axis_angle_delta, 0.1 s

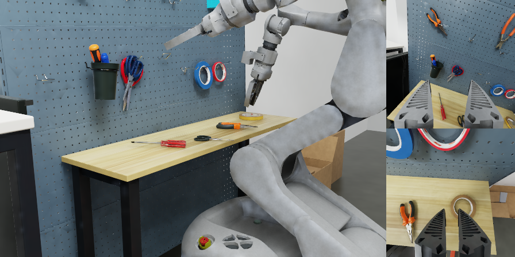R 473 -306 77, 32 2 -95, 8 -100 0, 40. L 358 267 343, 94 2 -35, 13 -95 30, 119. Camera -427 1167 339, 62 -75 -21, -77 -63 -1

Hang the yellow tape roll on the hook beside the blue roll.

right position: 0.0 0.4 -0.7; rotation: -0.12 0.93 0.35 1.8
